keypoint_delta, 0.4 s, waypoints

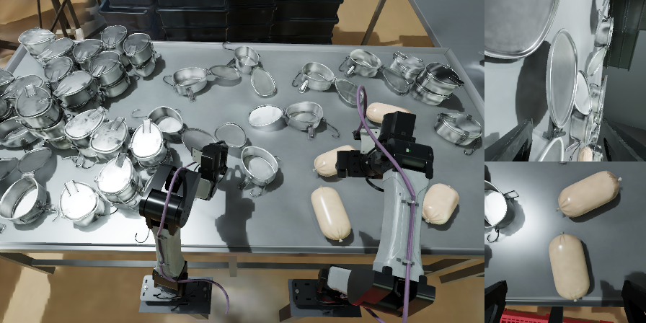R 318 644 396, -1 89 46, 100 2 -2, 90. L -62 858 598, 18 41 89, 9 -91 40, 52. Camera 969, 1 84 54, 100 -2 0

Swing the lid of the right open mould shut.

L502494506496484505500495507
